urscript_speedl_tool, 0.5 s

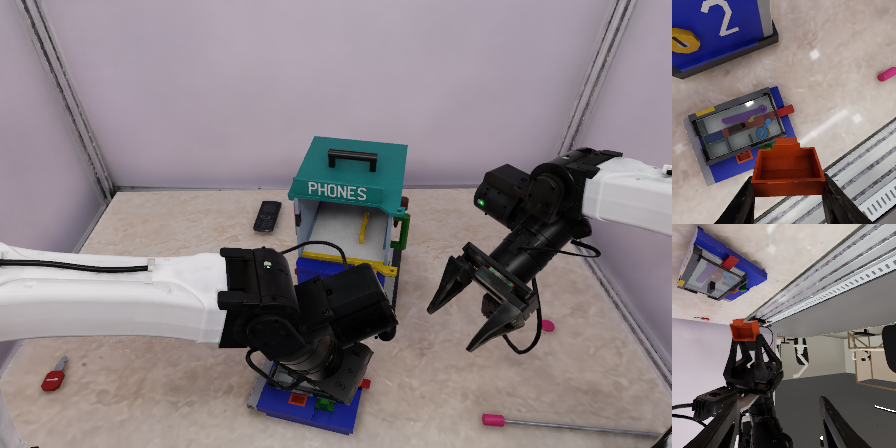R 151 448 334, -70 55 -46, 57 3 -82, 61. L 6 517 313, 26 90 34, 85 -5 -53, 50. Camera 664, 0 65 76, 100 0 0

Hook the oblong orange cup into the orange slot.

speedl(in_tool([0.000, 0.000, 0.000, 0.00, 0.00, 0.00]), a=5) # right
rq_move(86) # right
speedl(in_tool([-0.040, -0.070, 0.038, 0.24, -0.25, -0.33]), a=5) # left
rq_move(230) # left
